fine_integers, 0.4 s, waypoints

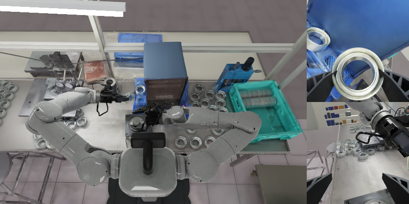R 283 86 230, 11 93 -34, 98 -15 -8, 80. L 449 146 187, 19 -91 -37, -61 -41 68, 67. Camera -155 -14 1159, 51 -1 -86, 0 -100 1
28301,8568,22983,-16117,-13016,-10433,7993,44894,14590,18709,19316,-5370,6256,6717

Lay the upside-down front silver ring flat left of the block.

30245,12401,26266,-15768,-13119,-11148,8000,42027,17907,22178,16347,-1790,4853,5607
